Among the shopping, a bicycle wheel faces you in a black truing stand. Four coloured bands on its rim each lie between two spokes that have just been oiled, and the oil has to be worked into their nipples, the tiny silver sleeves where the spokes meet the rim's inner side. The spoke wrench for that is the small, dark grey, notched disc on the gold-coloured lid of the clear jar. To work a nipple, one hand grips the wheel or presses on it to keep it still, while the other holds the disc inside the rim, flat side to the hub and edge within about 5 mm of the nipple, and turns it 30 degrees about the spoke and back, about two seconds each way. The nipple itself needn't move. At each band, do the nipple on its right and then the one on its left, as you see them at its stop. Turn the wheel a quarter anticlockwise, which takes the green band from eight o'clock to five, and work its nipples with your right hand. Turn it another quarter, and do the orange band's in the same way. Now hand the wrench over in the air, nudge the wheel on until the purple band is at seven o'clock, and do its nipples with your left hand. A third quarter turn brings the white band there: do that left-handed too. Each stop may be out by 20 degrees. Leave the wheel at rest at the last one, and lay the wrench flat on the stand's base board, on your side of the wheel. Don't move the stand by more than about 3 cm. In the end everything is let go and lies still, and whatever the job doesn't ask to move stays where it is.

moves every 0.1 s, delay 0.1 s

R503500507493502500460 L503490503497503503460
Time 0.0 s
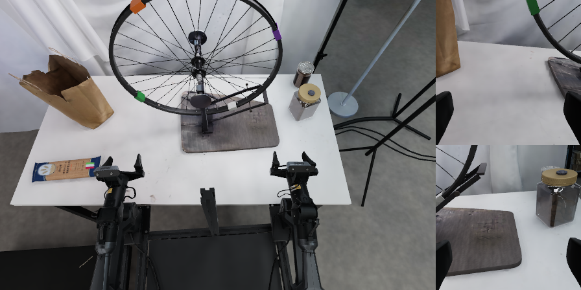C563 R559706348499523597600505499100 L411704345496523597600495506100

R507499513487503500460 L506479507495506507460
R510494519486505500465 L510467511494509511461
R512490523489505500484 L511460514495510513481
R512490523491505500494 L511462513496509513493
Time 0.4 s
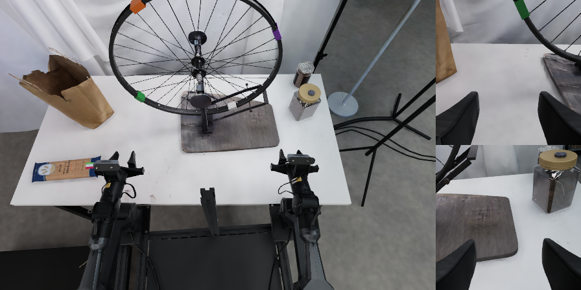C563 R561707353503539592600505495051 L413696348501528596600503498047

R514491527492505500500 L510462514497509513500
R516491530493506499500 L511462514498509514500
R517491533494506499500 L511460515499509514500
R513491524497504499500 L507473510499506510500
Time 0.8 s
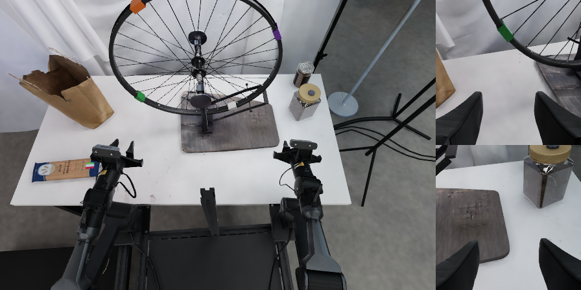C563 R565706361507550587599504489051 L417683352507531595598517487046

R514492526498504499500 L507473511500506510500
R517493531498504498500 L509470513500506511500
R520492538499505498500 L511462515501507513500
R516491529500504498500 L508472511501505510500
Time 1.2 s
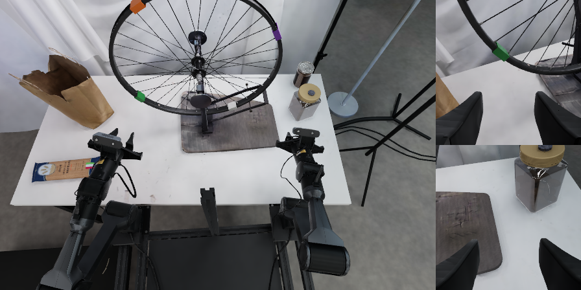C563 R569705370511554584599504484051 L420673356510531594594528481046

R516492530501503498500 L508472511501504510500
R518494534501503498500 L509469513502504511500
R521494540502504498500 L510462516503504512500
R516493530502503498500 L506471512502503508500
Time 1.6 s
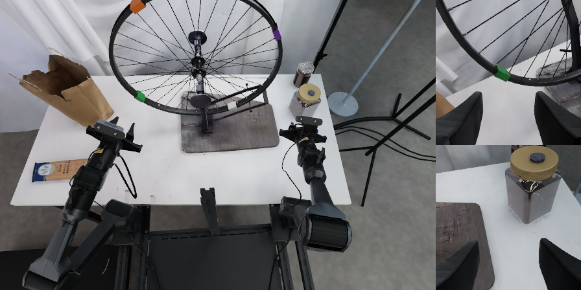C563 R574705380515555582598502480051 L423663360512530595588540476046

R516495530502503498500 L506472513502502508500
R518495533503503498500 L509469514502503509500
R521495540504503497500 L511463516503503510500
R516495530504502498500 L507472512503502508500
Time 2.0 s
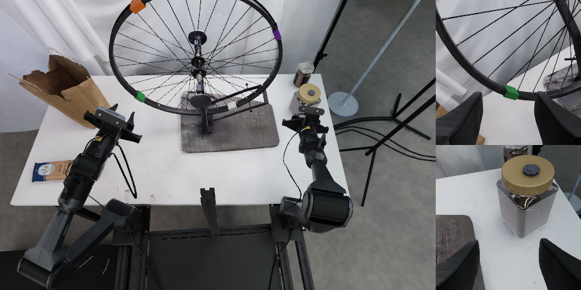C563 R579706390518554582597501477051 L426652364513528595584548474046

R516495530504502498500 L507472513503501508500
R518497533504502498500 L508469515503501509500
R521498539505502497500 L510463517504500510500
R516497530504501497500 L507473513504500508500
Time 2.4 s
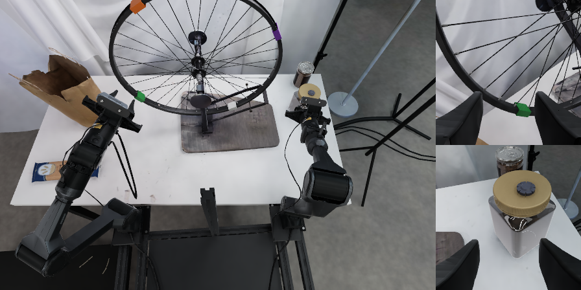C563 R584706400521552583597501475051 L429642368512526596578557475046

R516498530505501497500 L507473513504499507500
R518500533505502498500 L508469516504499507500
R521501539506502497500 L510462518505498508500
R516499529505501498500 L506472514504498506500
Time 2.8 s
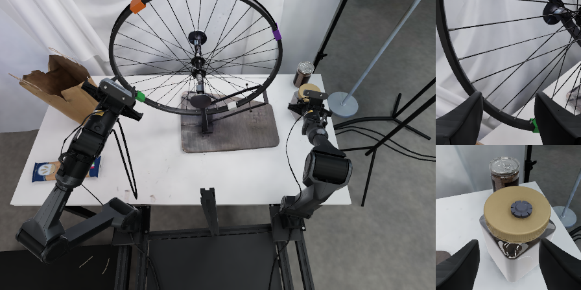C563 R588708410523549584597500474051 L432632373510522597574564478046

R515499527505501498500 L506473514504498506500
R516501528505501498500 L507470517504497507500
R518503533505501497500 L509463519505496508500
R514501524504501498500 L506473515504497506500
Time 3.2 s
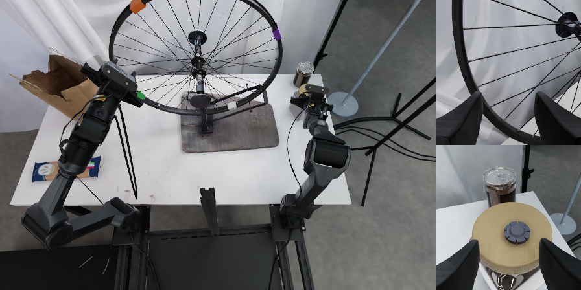C563 R592710419524545586596499473051 L434622378507517598569570483046

R509498514503501498500 L506475517504496506500
R505496506 L507473518505495505500
R504495504 L507469519505494505500
R503495504 L505474516504495505500
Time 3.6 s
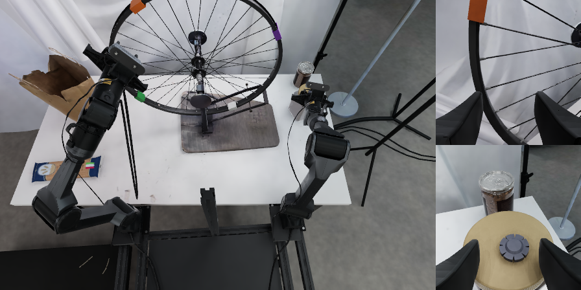C563 R594710422525544586596499473051 L437614384502513599566575489046

R503496504 L503481516503495504500
R503496503 L502486515503495503500
R502498501 L502489514502495503500
L501491512502495502500
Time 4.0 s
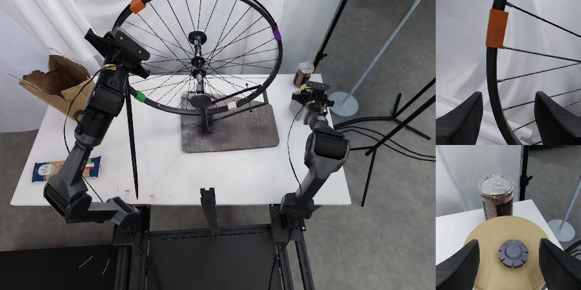C563 R594709423525543587596498473051 L439608390497510599563577494046

L501492510501496502500
L500493509501496502500
L500493508501497502500
L500494508501497502500
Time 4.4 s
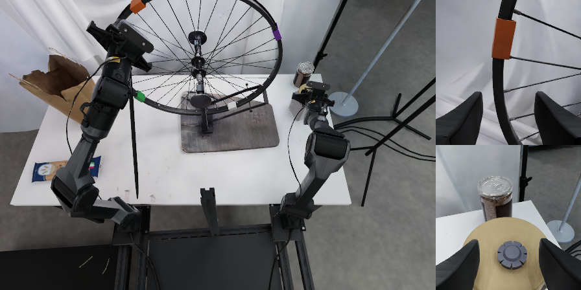C563 R595709423526542587596498472051 L439606393493509599562578497046

L500494508501497502500
L499496506501497501500
L499498503
L498499502
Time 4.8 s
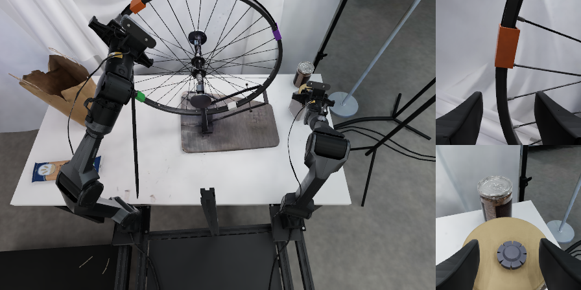C563 R595709423526542587596498472051 L439605395492508599561579499046

L498499501
hold
hold
R501505503 L498498510
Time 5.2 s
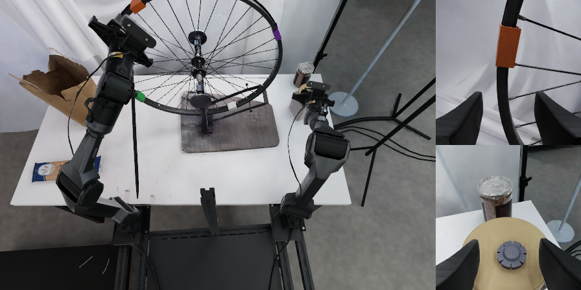C563 R595709423526542587596498472051 L439605395491507599561579500046

R503509507 L497498518
R504511508 L497498523
R504510508 L499499524
R503505506 L501498521
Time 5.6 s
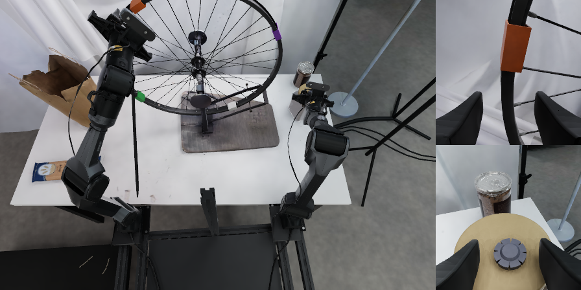C563 R596713425526543586596498472051 L437605401489508599561579501046

R501501505 L502497517
R500499503 L502497511
R499499502 L502497507
L503497503
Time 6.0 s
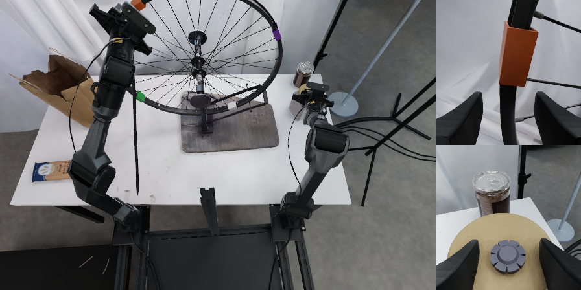C563 R596714426526543586596498472051 L437605406489509599561579500046

L503497501
R499499501500499501460 L503497501502502500464
R499499501500499501460 L503497501502502500464
R500500500500499500465 L503497501502502500479
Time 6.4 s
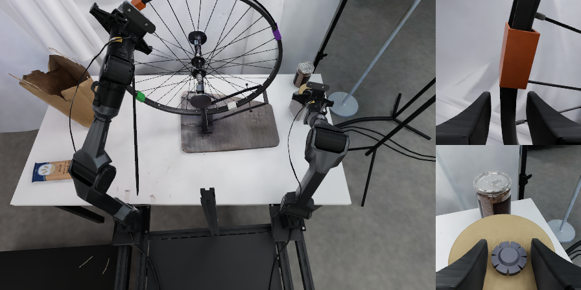C563 R596714426525542587596499473028 L437604406490508599561579500013

R500501499500500500473
R501501499500500500473
R501500499500500500473
R499494496 L500500500500500500506
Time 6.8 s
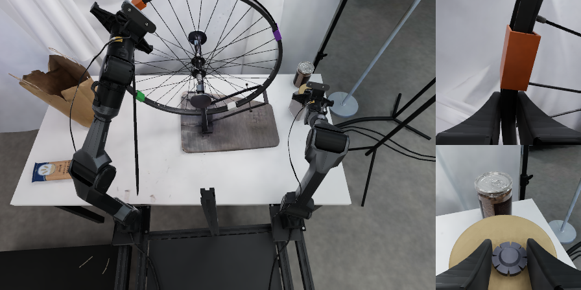C563 R596714426525542587596499473028 L438604406491507599561579500013

R498490494
R498488493
R497486493
R497488493
